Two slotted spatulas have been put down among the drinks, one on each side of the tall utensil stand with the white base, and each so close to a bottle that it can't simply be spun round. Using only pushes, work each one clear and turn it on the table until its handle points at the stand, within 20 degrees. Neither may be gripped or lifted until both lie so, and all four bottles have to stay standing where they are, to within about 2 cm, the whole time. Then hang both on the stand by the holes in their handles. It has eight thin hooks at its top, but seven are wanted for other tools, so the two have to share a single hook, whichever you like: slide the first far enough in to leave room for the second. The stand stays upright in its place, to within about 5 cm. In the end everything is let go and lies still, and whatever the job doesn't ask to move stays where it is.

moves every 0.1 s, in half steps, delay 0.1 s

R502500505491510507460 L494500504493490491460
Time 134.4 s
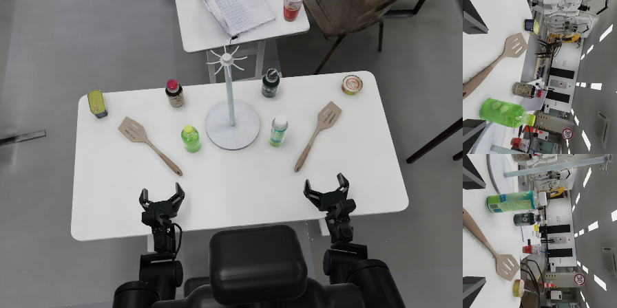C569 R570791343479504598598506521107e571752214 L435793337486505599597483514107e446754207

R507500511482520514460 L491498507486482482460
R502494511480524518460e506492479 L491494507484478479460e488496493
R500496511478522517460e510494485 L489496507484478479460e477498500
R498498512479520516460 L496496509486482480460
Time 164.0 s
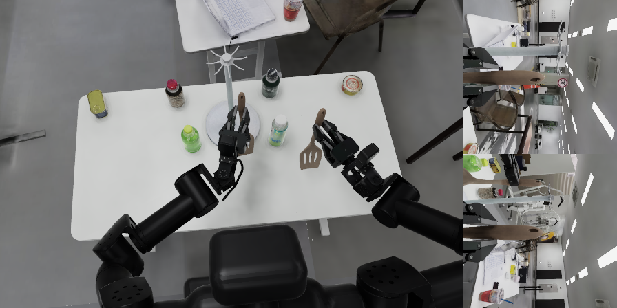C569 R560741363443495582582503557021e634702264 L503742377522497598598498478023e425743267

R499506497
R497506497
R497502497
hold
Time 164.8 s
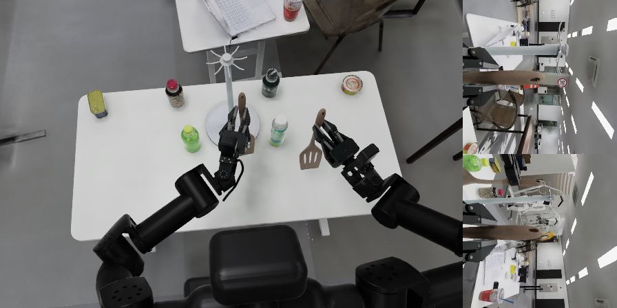C569 R560741363443495582582503557021e634703263 L503742376522497598598498478023e425742267

L469474508
L455462513498502499490
L455460511
L468458516500500500490
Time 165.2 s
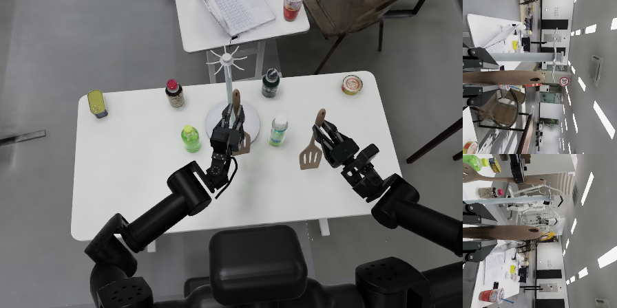C569 R560741363443495582582503557021e634703263 L498738377524499597597496476023e421740267

L486456520497500501490
L494466521
L494476521
L495492518
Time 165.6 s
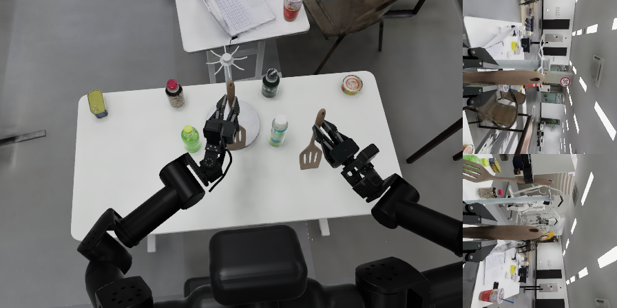C569 R560741363443495582582503557020e634703263 L495732381524500597597496476023e418738269

L497494518
L496498522506500500490
L495500524508500501490
L495506526510500502490
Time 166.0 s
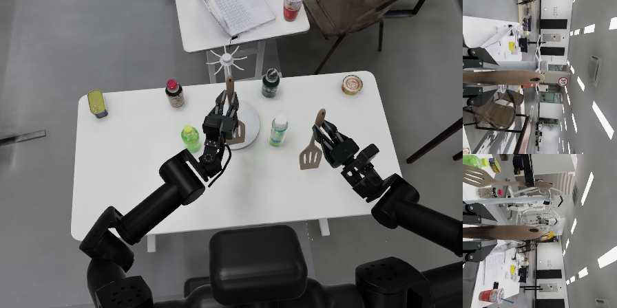C569 R560741363443495582582503557020e634703263 L495732384524498597597497476023e420737271

L494504528514500503490
L494506528514500503490
L495504526510500502490
L495502518506500500490
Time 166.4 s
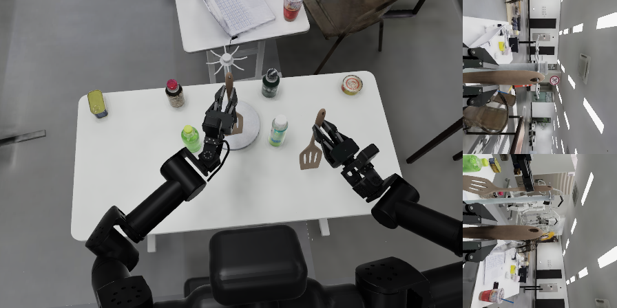C569 R560741363443495582582503557020e634703263 L494733389525489596597501475023e423738272

L496498516
L496498516
L495496518
L495496518
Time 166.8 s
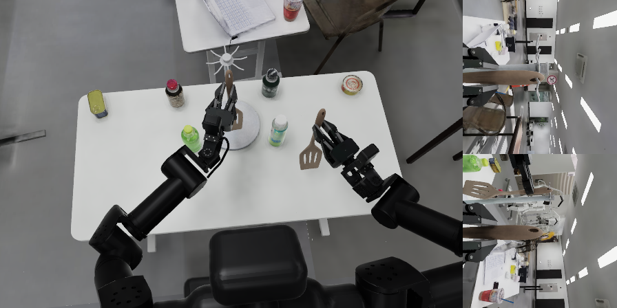C569 R560741363443495582582503557020e634703263 L494733392525487596597501475023e425738273

L494496517
L494496515
L494496511
L495496507
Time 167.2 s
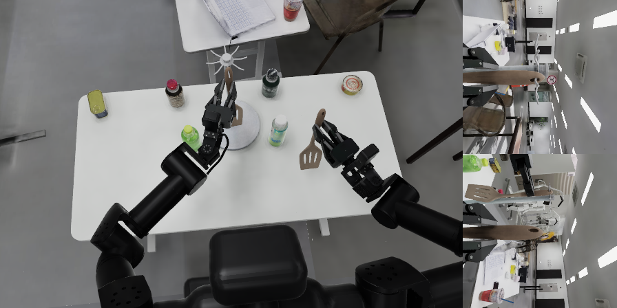C569 R560741363443495582582503557020e634703263 L494733394525487596597501475023e426738274

L496498505
L496498505
L497498503
hold
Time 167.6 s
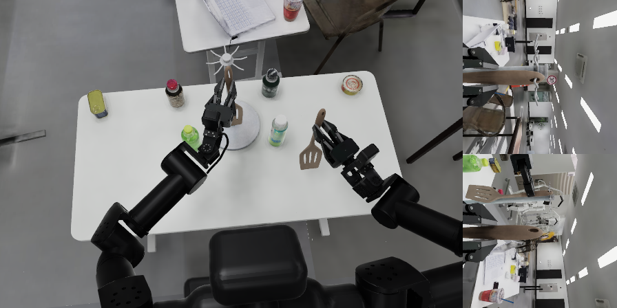C569 R560741363443495582582503557020e634703263 L494732394525487596597501475023e426737275

hold
L497498501500498500527
L498500499500498500527
L500500500500500500523
L505502498500502500506
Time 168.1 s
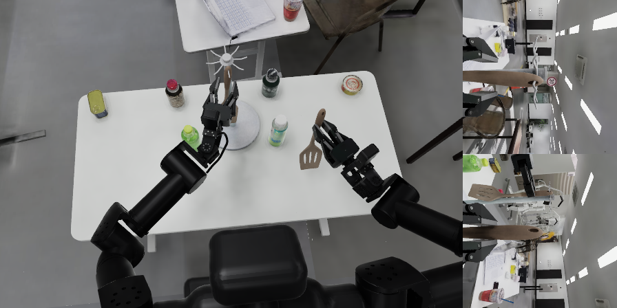C569 R560741363443495582582503557020e634703263 L493732395524487596597501476045e426737275

L503502497
hold
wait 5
L497504486
L492504471
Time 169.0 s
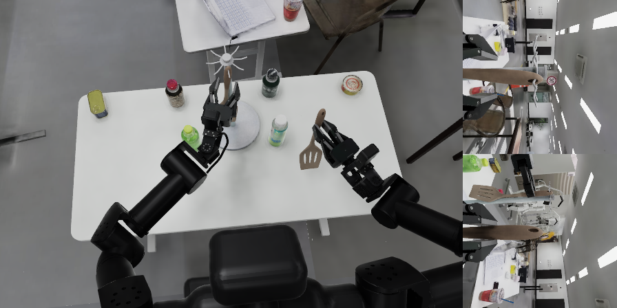C569 R560741363443495582582503557020e634703263 L493732394524487596597501475048e425737274

L487510450
L484514436
L486516446
L479514449495502502500
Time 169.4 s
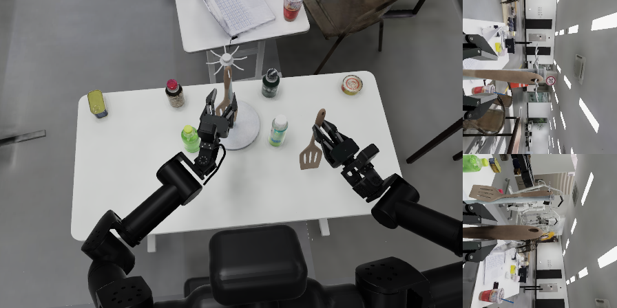C569 R560741363443495582582503557020e634703263 L491733385524487596597501475048e419738268

L468510443493502502500
L461512440492502503500
R470500499 L451512449492502503500
R441500497 L442508456492502503500
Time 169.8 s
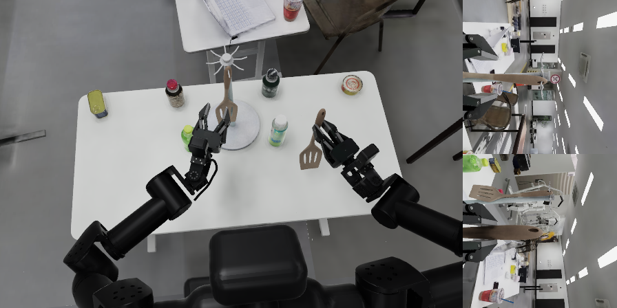C569 R559742363443496582582503557020e634704264 L485735373526491596596501474048e409736260

R424496497 L438506459493502502500
R425494499 L436504465495504502500e448472450
R423494499 L432504470492504503500
R424494497 L429504473492502503500
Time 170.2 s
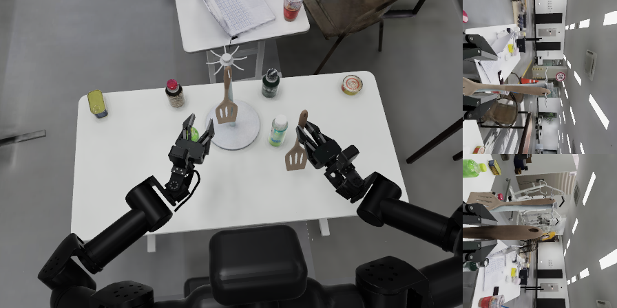C569 R546742362444496582582503557020e631708267 L473736366529496596596501471048e398730251

R425494499 L428500475495502502500
R423494501 L428502477492502503500
R425492501 L429502479492502503500
R425492501e465540519 L428500481494502504500
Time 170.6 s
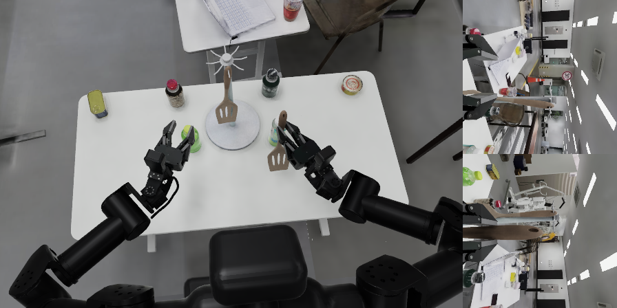C569 R531742362443496582582503557020e626714272 L460736361531502595595500469048e388721243

R424492503e461542519 L425502482492502503500
R426496502 L427502485492502503500
R426498502 L426500487494502504500
R424498508 L423500488494502504500
